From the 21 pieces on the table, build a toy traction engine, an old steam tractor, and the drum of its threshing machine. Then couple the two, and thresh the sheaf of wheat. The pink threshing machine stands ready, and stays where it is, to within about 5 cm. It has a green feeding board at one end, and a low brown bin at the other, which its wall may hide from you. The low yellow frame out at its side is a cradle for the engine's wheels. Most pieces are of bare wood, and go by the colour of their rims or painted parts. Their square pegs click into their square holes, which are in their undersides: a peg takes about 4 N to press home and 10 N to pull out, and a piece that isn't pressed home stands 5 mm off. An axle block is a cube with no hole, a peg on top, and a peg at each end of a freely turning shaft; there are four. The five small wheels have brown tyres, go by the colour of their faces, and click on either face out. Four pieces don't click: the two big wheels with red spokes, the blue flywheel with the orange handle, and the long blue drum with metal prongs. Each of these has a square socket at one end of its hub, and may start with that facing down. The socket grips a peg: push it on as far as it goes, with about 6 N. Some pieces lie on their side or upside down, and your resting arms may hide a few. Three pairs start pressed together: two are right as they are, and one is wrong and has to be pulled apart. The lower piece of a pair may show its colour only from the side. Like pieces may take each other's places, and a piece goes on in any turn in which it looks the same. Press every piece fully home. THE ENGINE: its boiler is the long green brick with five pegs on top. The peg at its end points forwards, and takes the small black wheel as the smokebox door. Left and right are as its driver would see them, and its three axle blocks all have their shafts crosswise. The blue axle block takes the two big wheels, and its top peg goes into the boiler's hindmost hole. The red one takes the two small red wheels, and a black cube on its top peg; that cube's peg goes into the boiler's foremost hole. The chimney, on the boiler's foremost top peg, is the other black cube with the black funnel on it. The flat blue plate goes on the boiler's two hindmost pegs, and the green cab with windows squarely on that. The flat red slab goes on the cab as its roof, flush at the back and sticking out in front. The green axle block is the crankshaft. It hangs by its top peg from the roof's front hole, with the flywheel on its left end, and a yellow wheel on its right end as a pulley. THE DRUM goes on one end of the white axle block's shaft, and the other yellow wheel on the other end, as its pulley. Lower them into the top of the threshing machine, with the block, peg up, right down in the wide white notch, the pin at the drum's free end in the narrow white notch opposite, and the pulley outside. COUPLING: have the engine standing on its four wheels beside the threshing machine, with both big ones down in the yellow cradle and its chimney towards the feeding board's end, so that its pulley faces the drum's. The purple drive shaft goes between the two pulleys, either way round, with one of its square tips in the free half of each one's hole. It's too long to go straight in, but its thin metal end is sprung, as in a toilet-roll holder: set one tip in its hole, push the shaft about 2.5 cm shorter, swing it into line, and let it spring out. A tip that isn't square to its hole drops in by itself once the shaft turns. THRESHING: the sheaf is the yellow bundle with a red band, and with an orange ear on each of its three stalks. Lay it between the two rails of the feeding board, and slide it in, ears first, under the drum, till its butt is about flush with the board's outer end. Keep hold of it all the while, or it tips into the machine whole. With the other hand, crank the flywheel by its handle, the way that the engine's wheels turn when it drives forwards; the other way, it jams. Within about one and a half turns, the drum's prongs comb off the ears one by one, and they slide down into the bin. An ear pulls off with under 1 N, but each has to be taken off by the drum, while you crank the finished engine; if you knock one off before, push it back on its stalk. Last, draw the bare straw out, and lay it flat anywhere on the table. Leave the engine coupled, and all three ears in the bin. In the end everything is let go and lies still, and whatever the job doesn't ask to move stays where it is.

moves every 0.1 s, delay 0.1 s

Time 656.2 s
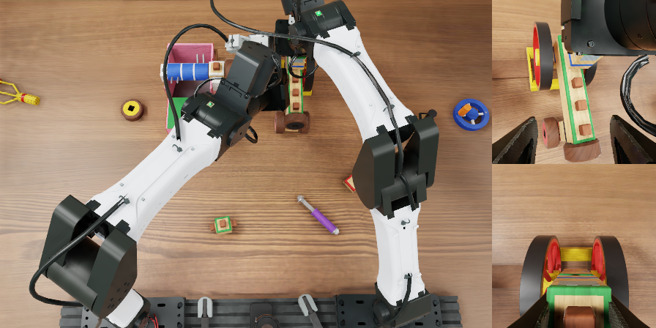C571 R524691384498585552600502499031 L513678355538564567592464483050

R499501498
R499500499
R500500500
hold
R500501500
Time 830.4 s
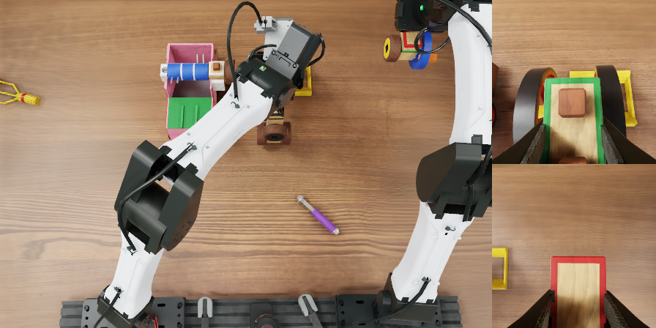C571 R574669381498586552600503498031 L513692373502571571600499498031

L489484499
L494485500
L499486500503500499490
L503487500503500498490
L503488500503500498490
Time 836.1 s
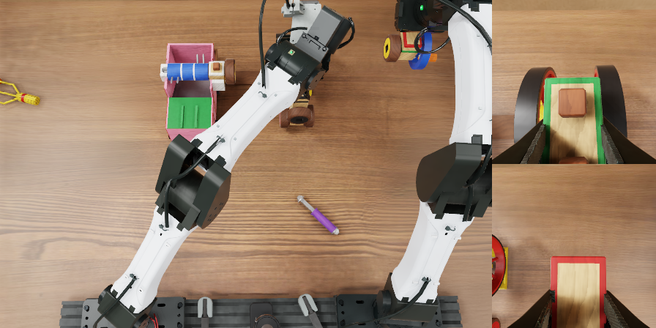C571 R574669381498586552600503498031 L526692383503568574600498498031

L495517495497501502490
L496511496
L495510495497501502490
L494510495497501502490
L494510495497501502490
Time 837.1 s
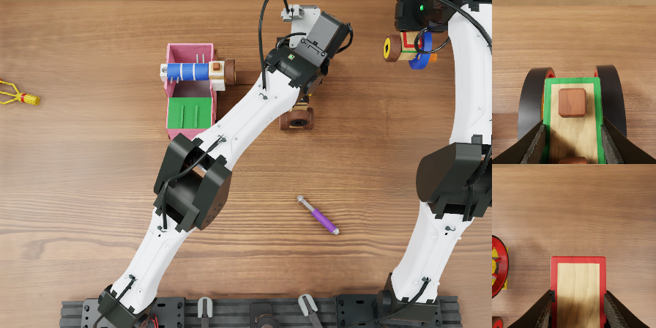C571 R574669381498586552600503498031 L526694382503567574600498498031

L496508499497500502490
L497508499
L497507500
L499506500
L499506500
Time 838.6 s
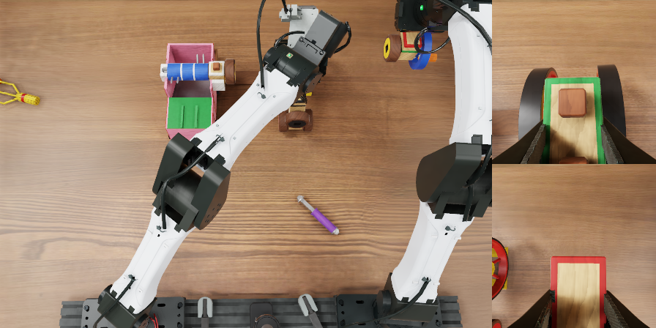C571 R574669381498586552600503498031 L525694382503569572600498498031

L500508498498500502490
L500511496497501504490
L496510497497500503490
L492509498497500503490
L493509498498500503490
L493509498498500503490
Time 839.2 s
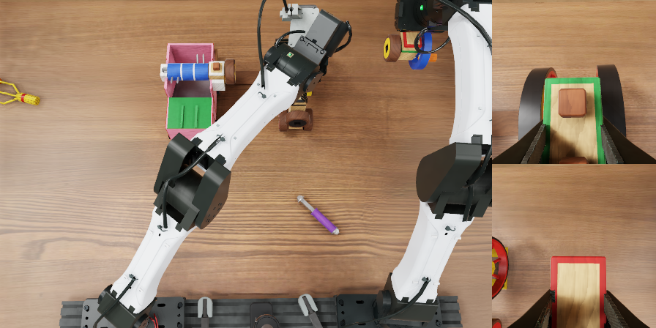C571 R574669381498586552600503498031 L525694382503569572600498497031

L499510496497500503490
L503511495497500503490
L506509496498500502490
L506509496
L505510495
L501510495
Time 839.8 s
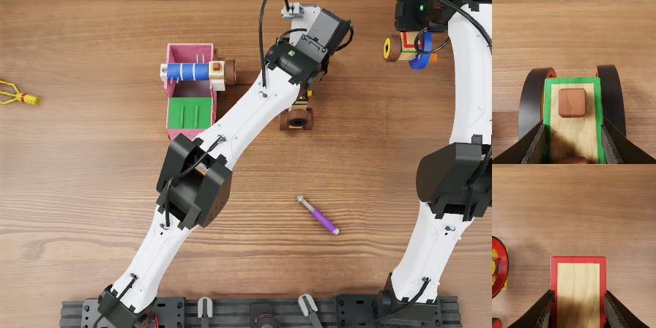C571 R574669381498586552600503498031 L526694383503569572600499497031

L497510496498500502490
L495510496498500502490
L495507496
L495504496499499502490
L495503496
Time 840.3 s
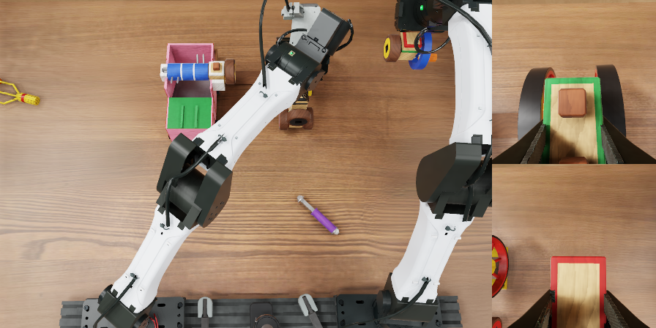C571 R574669381498586552600503498031 L526694383503569572600498497031

L494504496
L494504496
L494504495
L494504496
L494504496
L495504496
L496504497
L497503498
L498503499
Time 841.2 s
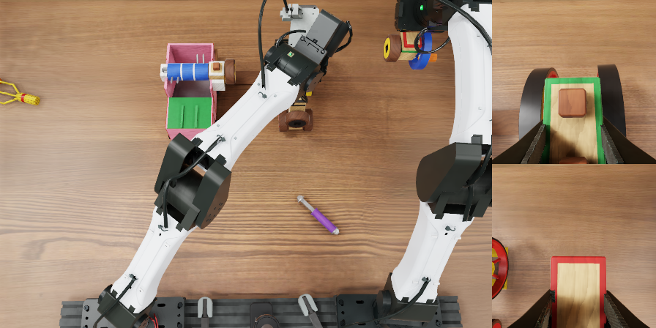C571 R574669381498586552600503498031 L525694382502569572600499498031

L499502500
L499502500
hold
L499502501
L499502501
L499502500
L499502500
hold
L499502500
L500496499
L502490499
L502484499
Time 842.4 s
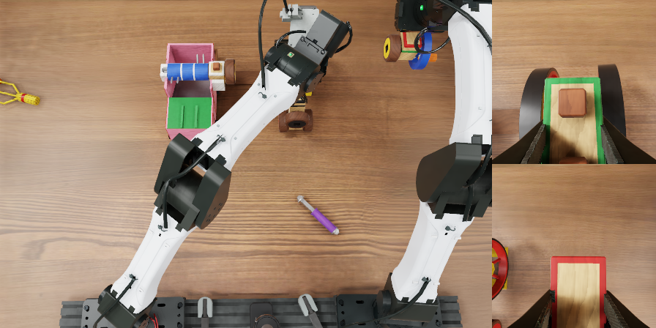C571 R574669381498586552600503498031 L524694382501570572600500498031

L504479501501501500490
L494479496
L485479492503501498490
L485478492503501497490
L479475488
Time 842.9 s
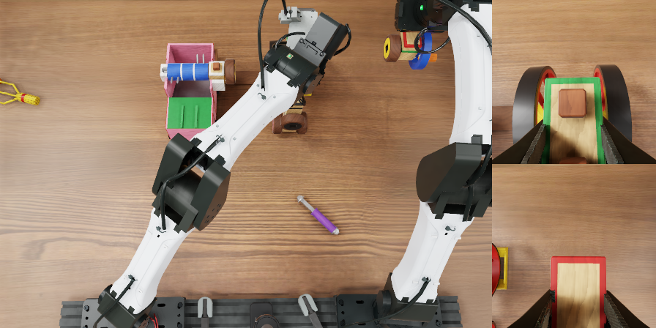C571 R574669381498586552600503498031 L523694380500570572600502498031

L476478488
L474480489501500498490
L478482494
L482482497
L492480495502502497490
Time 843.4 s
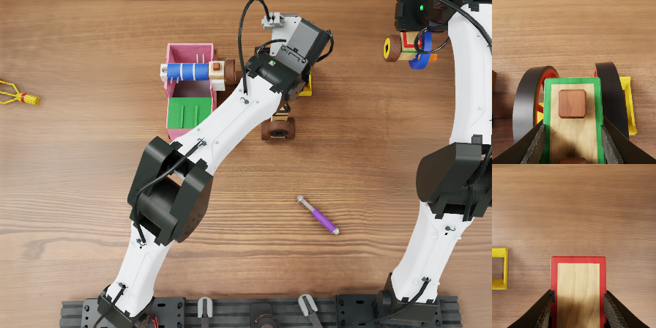C571 R574669382498586552600503498031 L515693376499570571600502499031

L492480493502503497490
L492480495502503497490
L491480496502503498490
L490480496502502498490
L489480497502502499490
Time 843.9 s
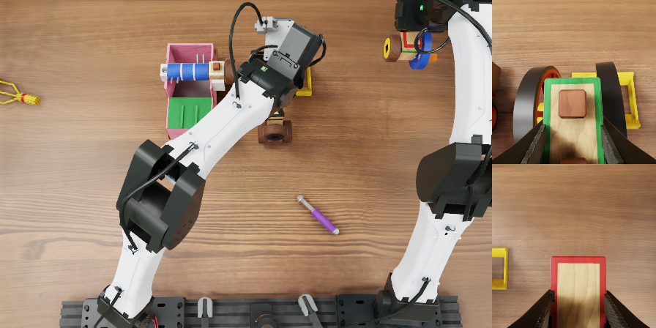C571 R574669382498586552600503498031 L512693374501570571600500499031

L491480499503502499490
L492480501503502500490
L492480502503501500490
L493480503503501500490
L493480503503501500490
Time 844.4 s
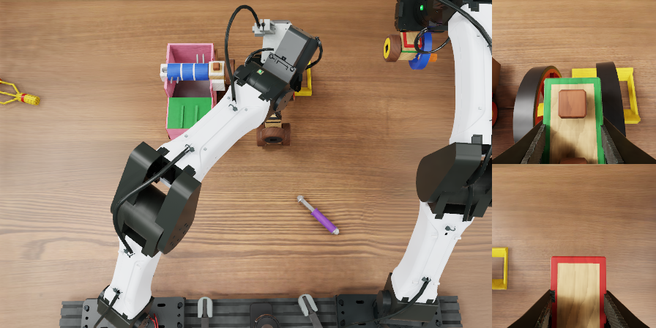C571 R574669382498586552600503498031 L512693372502570571600499498031

L493480503503501500490
L494480503503501500490
L497481502503500499490
L502482502504500498490
L505483501504500497490
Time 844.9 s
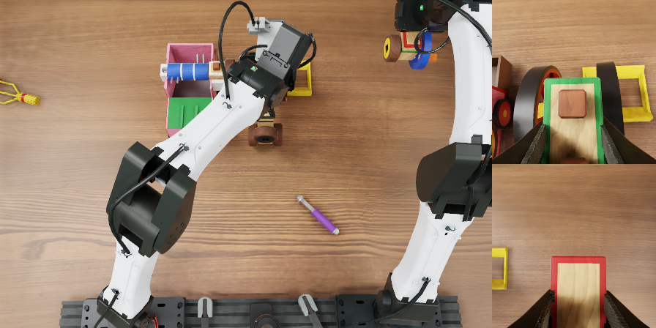C571 R574669382498586552600503498031 L508692372500572570600503497031

L506484502504500496490
L506485502504500496490
L506486501503500496490
L506486501503500496490
L506487501503500496490
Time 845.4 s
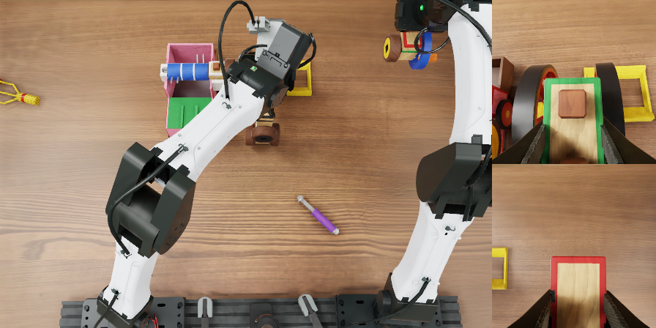C571 R574669382498586552600503498031 L508692372500571570600504497031

L506487501503500496490
L506490501503500496490
L505494501501500497490
L503498500
L503500500
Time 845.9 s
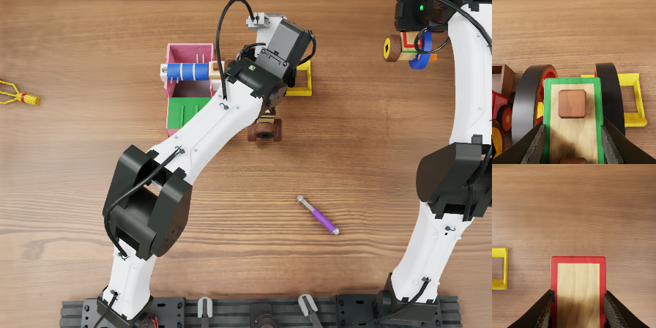C571 R574669382498586552600503498031 L508689373501569572600501497031

L503500500
L502500501
L502499501
L503499501
L503499501
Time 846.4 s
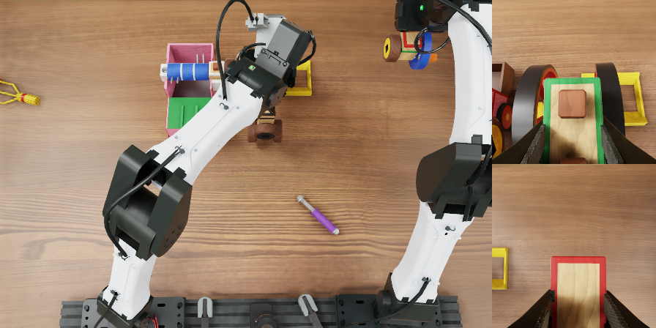C571 R574669382498586552600503498031 L508689373501570572600501498031

L502499502
L502499502
hold
L501502501
L500503500
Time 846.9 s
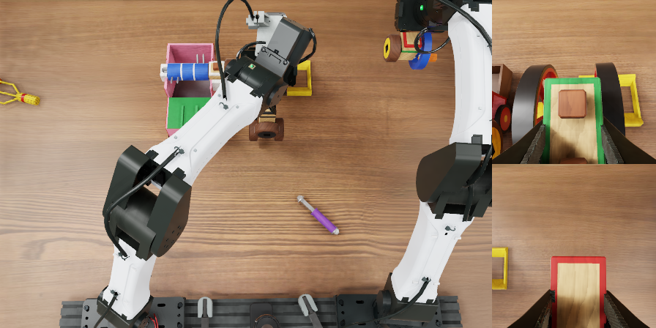C571 R574669382498586552600503498031 L509688373502569572600500497031

L500504500
L500504500
L511504505
L524503510
L531505516499500500490
L532511514
L521513510498499502490
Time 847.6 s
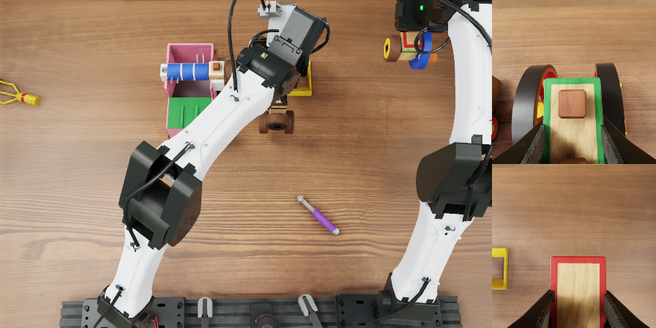C571 R574669382498586552600503498031 L516685377504569572600499496031

L515513509498498502490
L512510509499497502490
L512508510
L511509507
L509511505499498502490
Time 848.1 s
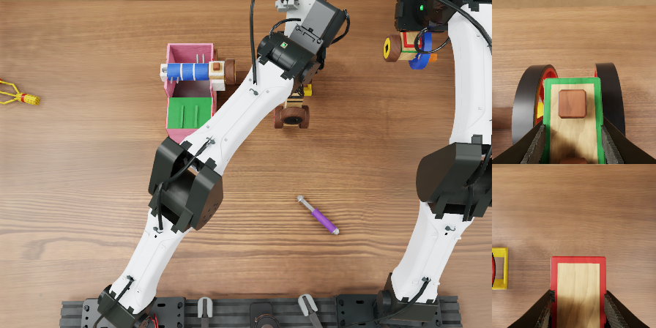C571 R574669382498586552600503498031 L523686381504571571600498497031

L504514503499498503490
L502517503500498503490
L500519501500498503490
L499521501499499503490
L497524498497499504490
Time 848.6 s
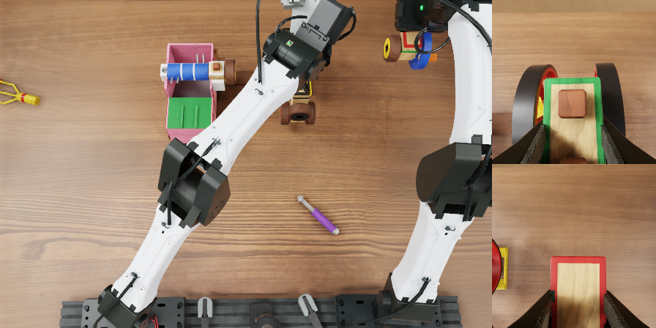C571 R574669382498586552600503498031 L526686382505569572600496497031

L496524496497499505490
L497520497497499505490
L496518497497499505490
L496515497498499504490
L498514499499499503490
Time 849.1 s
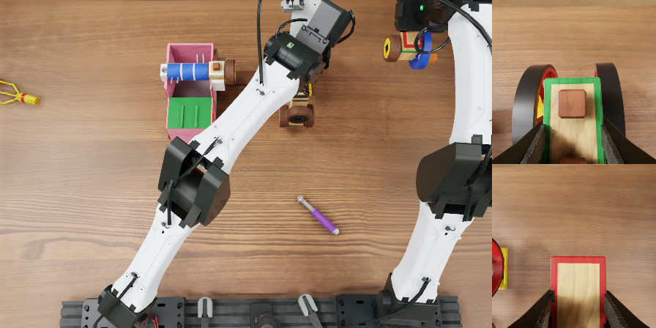C571 R574669382498586552600503498031 L525689382504570571600497497031

L498514498499499503490
L497511497498499503490
L498507498
L499503499
L499503499
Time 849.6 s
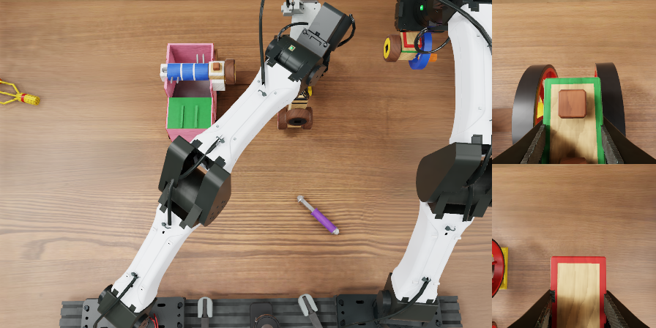C571 R574669382498586552600503498031 L525691382502571571600499498031

L499504499
L499504499
L500503499
hold
hold
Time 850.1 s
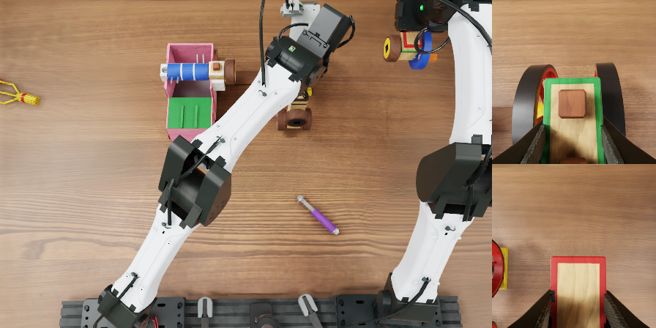C571 R574669382498586552600503498031 L525692381501571570600500498031

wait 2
L499502502
L497504504
L496505504
L496508503
L497508501
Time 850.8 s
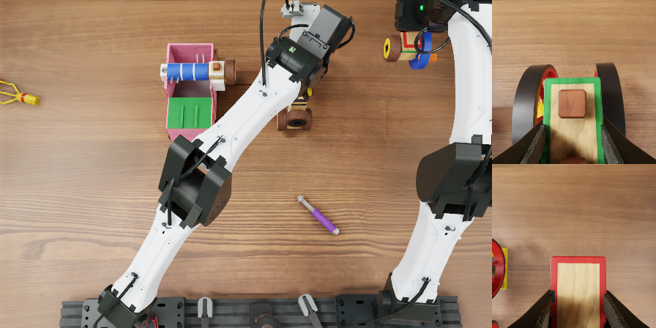C571 R574669382498586552600503498031 L525693382501571570600500498031

L498507501
L498509499
L498509497497501500490
L497509497496501500490
L497509497496501500490
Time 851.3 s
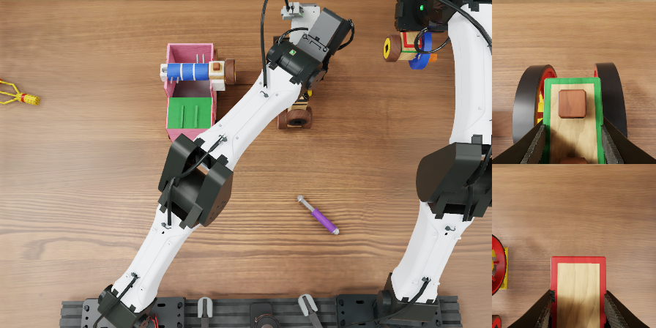C571 R574669382498586552600503498031 L525694383501569572600500499031

L498508497497502500490
L498508496497502500490
L498509496496502500490
L499508496496501500490
L499508497496501500490
L499507498497501501490
L500506499
